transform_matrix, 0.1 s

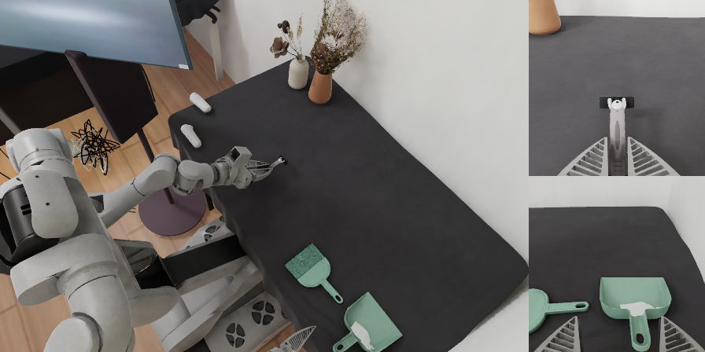R 330 -424 145, 85 0 -53, 0 -100 0, 68. L 540 122 54, 82 2 -58, 3 -100 1, 14. Camera 150 -450 1113, 29 44 -85, 83 -55 0
right matrix: 0.530 -0.002 0.848 0.330 -0.005 -1.000 0.001 -0.424 0.848 -0.005 -0.530 0.145; gripper: 0.068
left matrix: 0.579 0.026 0.815 0.540 0.020 -1.000 0.017 0.122 0.815 0.007 -0.579 0.054; gripper: 0.014

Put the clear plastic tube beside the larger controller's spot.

right matrix: 0.529 -0.003 0.849 0.330 -0.005 -1.000 0.000 -0.424 0.849 -0.004 -0.529 0.145; gripper: 0.070
left matrix: 0.576 -0.141 0.805 0.545 -0.086 -0.990 -0.111 0.054 0.813 -0.006 -0.582 0.053; gripper: 0.000
